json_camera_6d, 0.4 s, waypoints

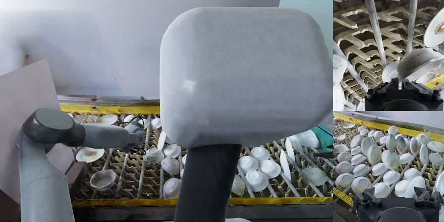R 588 150 754, -42 24 88, 85 -24 47, 89. L -225 162 1094, -30 24 92, -89 -43 -17, 8. Camera 727, 0 -90 -43
{"right": {"position": [0.588, 0.150, 0.754], "rotation": [-0.319, -0.942, 0.102, 0.851, -0.238, 0.469], "gripper": 0.089}, "left": {"position": [-0.225, 0.162, 1.094], "rotation": [-0.355, 0.871, -0.340, -0.886, -0.430, -0.175], "gripper": 0.008}}

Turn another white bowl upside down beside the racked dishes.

{"right": {"position": [0.588, 0.150, 0.754], "rotation": [-0.319, -0.942, 0.102, 0.851, -0.238, 0.469], "gripper": 0.089}, "left": {"position": [-0.215, 0.142, 1.062], "rotation": [-0.373, 0.771, -0.516, -0.896, -0.443, -0.015], "gripper": 0.000}}
